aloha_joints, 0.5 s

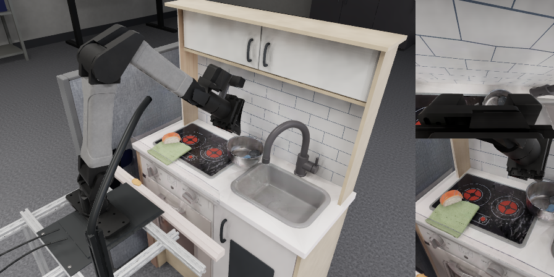R joints -8 102 59 5 -1 -11, 456 -70 143, 78 -9 -62, 0 -99 14, 28. Camera -245 -619 682, 61 58 -54, 69 -73 0
[-0.142, 1.788, 1.031, 0.089, -0.025, -0.198, 0.38]

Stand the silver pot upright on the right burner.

[-0.134, 1.872, 1.085, 0.036, -0.020, -0.180, 0.38]
